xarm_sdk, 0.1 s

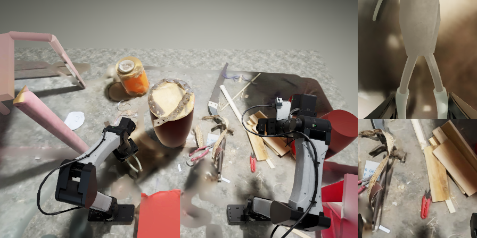R 275 -347 318, 48 2 -88, 1 -100 -1, 98. L 250 255 68, 1 0 -100, 63 -78 1, 46. Camera -95 16 994, 52 0 -86, 0 -100 1
right.set_servo_cartesian([274.9, -347.2, 318.3, -179.0, -28.9, 0.2])
right.set_gripper_position(850)
left.set_servo_cartesian([250.4, 254.9, 67.6, 179.6, -0.4, 39.1])
left.set_gripper_position(397)

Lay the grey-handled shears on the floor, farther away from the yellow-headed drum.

left.set_servo_cartesian([268.2, 323.5, 61.8, 180.2, 0.3, 15.9])
left.set_gripper_position(0)
